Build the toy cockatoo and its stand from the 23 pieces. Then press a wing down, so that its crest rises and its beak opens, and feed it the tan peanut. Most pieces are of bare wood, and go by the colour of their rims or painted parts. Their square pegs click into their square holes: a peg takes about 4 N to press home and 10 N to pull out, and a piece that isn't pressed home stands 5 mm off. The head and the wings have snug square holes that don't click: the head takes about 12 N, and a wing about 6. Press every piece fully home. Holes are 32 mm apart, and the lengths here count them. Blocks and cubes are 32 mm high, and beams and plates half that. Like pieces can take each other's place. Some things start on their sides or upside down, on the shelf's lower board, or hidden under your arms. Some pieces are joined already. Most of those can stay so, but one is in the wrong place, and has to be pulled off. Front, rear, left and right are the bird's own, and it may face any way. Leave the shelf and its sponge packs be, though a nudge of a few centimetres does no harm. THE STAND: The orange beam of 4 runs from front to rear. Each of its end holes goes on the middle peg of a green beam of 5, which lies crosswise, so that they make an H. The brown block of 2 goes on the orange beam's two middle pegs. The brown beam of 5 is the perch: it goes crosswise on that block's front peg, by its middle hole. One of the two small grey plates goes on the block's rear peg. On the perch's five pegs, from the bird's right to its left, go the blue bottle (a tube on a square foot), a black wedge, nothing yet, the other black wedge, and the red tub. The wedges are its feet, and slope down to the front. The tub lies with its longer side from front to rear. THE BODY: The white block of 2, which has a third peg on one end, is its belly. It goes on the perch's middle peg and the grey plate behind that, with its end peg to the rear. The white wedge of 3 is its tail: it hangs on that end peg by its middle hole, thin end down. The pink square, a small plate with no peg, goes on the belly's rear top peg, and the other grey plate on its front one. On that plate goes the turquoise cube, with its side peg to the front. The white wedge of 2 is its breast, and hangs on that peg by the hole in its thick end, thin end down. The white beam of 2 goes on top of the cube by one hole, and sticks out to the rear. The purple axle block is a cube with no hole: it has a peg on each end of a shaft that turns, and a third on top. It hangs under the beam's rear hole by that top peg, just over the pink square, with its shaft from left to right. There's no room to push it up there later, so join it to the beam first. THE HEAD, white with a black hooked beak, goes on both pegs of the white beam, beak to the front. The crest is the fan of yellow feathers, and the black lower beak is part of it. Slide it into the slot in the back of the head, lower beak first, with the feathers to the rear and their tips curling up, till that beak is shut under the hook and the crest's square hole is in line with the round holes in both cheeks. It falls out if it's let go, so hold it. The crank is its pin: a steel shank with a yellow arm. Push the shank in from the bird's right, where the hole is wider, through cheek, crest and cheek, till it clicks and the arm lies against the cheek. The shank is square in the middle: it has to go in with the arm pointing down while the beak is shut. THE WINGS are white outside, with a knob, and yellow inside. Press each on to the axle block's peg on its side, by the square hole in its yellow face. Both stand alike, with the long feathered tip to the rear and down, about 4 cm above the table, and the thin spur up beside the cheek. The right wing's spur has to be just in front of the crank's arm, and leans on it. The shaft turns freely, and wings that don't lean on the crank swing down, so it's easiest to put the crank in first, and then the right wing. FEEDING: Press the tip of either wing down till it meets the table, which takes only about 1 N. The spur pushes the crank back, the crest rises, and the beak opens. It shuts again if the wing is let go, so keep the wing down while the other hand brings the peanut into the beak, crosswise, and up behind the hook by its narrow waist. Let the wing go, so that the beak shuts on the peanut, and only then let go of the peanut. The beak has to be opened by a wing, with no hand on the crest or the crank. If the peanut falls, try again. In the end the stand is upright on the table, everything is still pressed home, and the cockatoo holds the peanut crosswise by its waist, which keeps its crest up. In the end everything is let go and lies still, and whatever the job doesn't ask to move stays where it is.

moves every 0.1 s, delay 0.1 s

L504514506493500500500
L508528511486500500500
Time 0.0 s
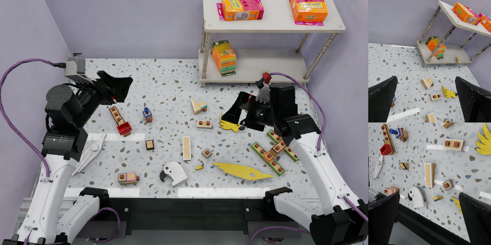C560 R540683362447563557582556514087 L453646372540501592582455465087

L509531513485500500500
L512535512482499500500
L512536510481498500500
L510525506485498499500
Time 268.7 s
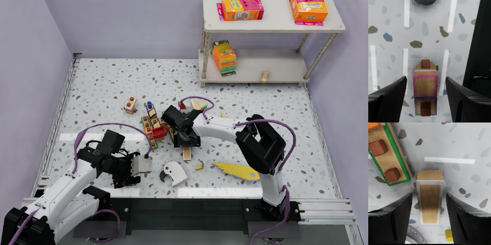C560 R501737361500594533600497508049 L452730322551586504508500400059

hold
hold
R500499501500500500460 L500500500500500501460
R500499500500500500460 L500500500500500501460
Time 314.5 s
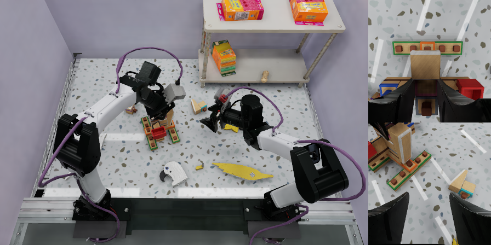C560 R517704378418526550551496586059 L479710378549585517532501405031

L499497502
L499497502
L499498502
L499498502
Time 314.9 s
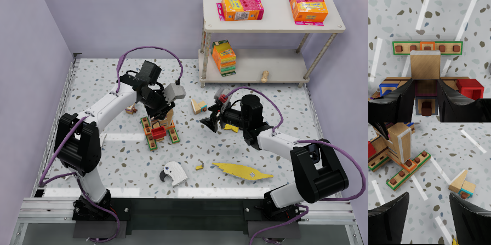C560 R517704378418526550551496586059 L479710378549586516532500405031

L499498502
L499498502
L499498502
L499498502
L499498502
L500498502
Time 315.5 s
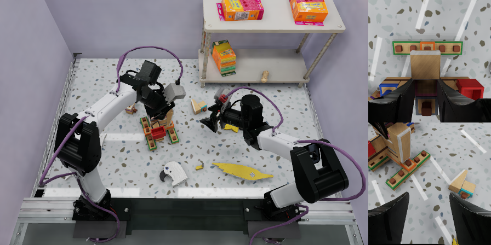C560 R517704378418526550551496586059 L479710378548586516532500405031

L501498502
L501499502
L502499502
L502499502
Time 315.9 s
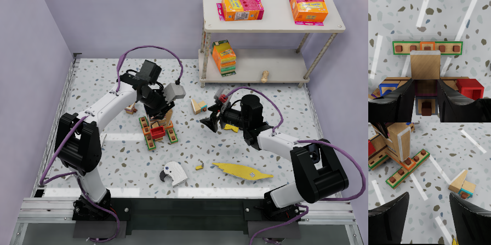C560 R517704378418526550551496586059 L478710379546587516532501405031

L503499501
L503498501
L503498501
L503498502
L503498501501500499540
L503498501501500499540
L503499501501501499538
L502501500
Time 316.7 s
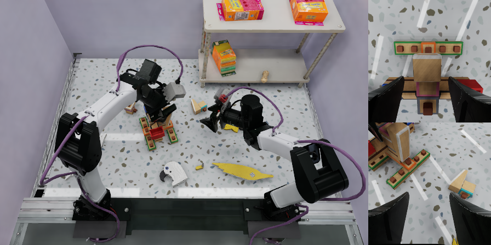C560 R517704378418526550551496586059 L478709379547587517533501405068

L501503498
L501503498
L501503498
R499485500500499499500 L500504497
R498470500 L499504497499500500500
R497456501500498499500 L499505496
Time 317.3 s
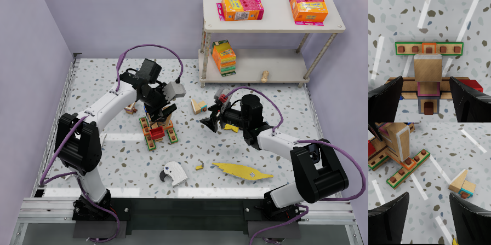C560 R517704379418527550551497586059 L479708379547587518533502405070

R495446502501496497500 L498498496
R492448502500494495500 L499490496
R490458501497492493500 L498484496
R483467500495486489500 L495472496499498501500
